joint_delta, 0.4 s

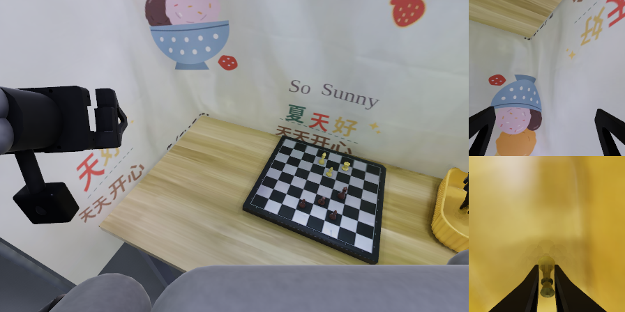R joints 37 107 32 -86 -15 -57 -51, 375 -525 41, 0 2 -100, 75 66 1, 14. L joints 52 70 126 -141 6 -67 -68, 322 263 343, 78 0 -62, -4 100 -4, 89. Torso joints 560. Base. Camera 61 60 542, 70 0 -71, 0 -100 0

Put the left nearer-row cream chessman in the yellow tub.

R538535502513498511546486 B500500500
